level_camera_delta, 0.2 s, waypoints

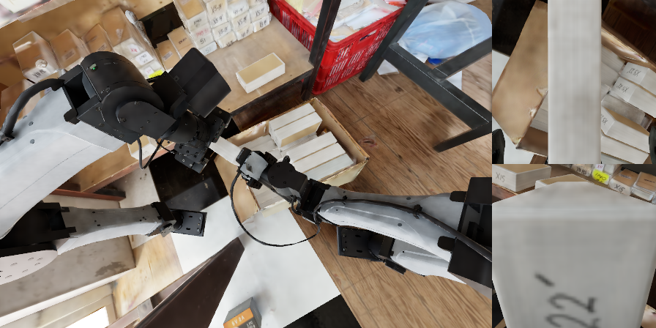R -78 450 162, -75 28 60, 56 -23 80, 40. L -138 358 178, 3 97 26, 54 -23 81, 98. Camera 567, -14 94 30, 99 15 0

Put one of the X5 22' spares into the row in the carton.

R500500500500500500474 L507508503502500498501
